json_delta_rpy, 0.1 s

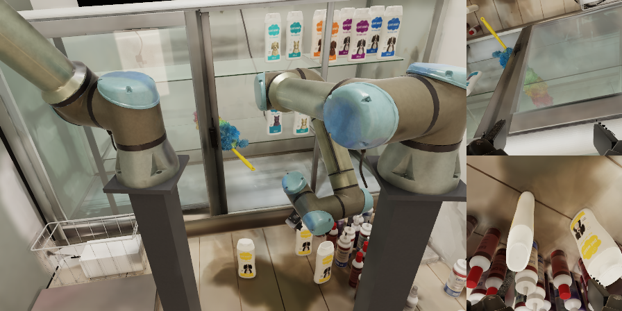R 276 -165 266, 33 -32 -89, 75 67 4, 74. L 374 364 1096, 46 0 -89, 1 100 1, 88. Camera -566 2 1048, 86 14 -48, 12 -99 -6

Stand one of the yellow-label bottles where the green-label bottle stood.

{"right": {"position": {"x": -6.2, "y": -1.9, "z": -2.4}, "rotation": {"roll": 0.1, "pitch": 0.6, "yaw": -0.5}}}
